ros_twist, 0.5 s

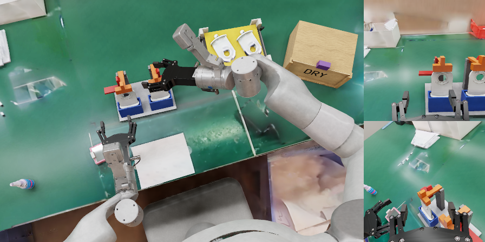R 505 3 220, 48 78 -40, 72 -61 -33, 70. L 432 144 138, 98 -10 -19, -10 -99 1, 70. Camera 173 37 1036, 22 -8 -97, -33 -94 0

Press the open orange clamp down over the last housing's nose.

finished: true
